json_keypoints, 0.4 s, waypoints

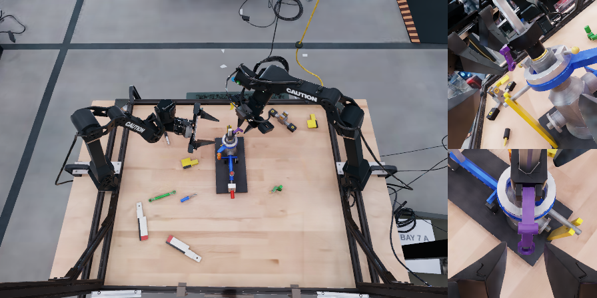R 175 -52 140, -32 39 -86, 78 63 -1, 31. L 166 54 128, -11 -98 -15, -75 18 -64, 79. Camera -300 -2 1023, 40 2 -92, 1 -100 -2
{"right": {"points": [213.7, -98.4, 243.5, 155.4, -67.9, 140.0, 194.6, -36.0, 139.7]}, "left": {"points": [179.4, 171.9, 145.3, 129.7, 62.7, 96.1, 203.2, 45.2, 159.2]}}

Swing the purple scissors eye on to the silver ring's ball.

{"right": {"points": [213.8, -97.1, 239.2, 167.0, -57.4, 135.6, 182.5, -44.7, 135.4]}, "left": {"points": [179.5, 171.8, 145.6, 129.5, 62.7, 96.1, 203.5, 45.0, 159.6]}}
